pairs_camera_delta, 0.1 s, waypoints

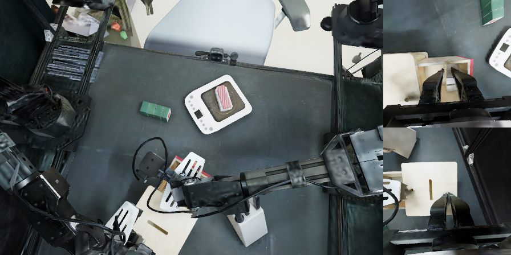R -124 274 568, 41 48 78, -51 83 -25, 0. L -36 143 673, -19 4 98, 50 -86 13, 16. Camera 745, 0 -30 -96

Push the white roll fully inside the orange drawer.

R: position x=-1 y=+1 z=+4 rotation rx=+0.5 ry=-0.4 rz=-0.1 | L: position x=+9 y=+9 z=+3 rotation rx=-0.5 ry=+1.9 rz=-0.3 grip=+1
